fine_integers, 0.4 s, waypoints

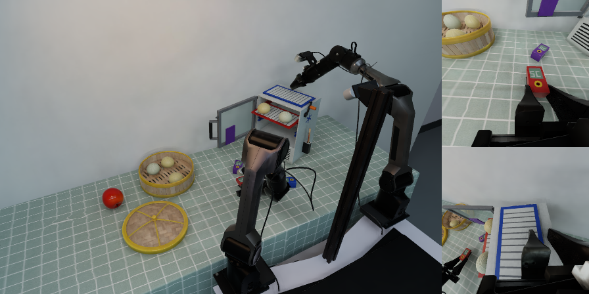R 502 -242 304, 63 32 -71, 35 -93 -11, 31. L 293 101 48, 80 -2 -60, 1 -100 4, 34. Camera -441 580 841, 73 -37 -58, -45 -89 0
50219,-24229,30432,-26717,-4177,-10589,3128,29271,10079,4782,27835,355,13933,3412

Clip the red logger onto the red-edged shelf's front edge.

50210,-24243,30432,-26734,-4184,-10568,3168,34381,2408,12642,25363,-4941,10576,0
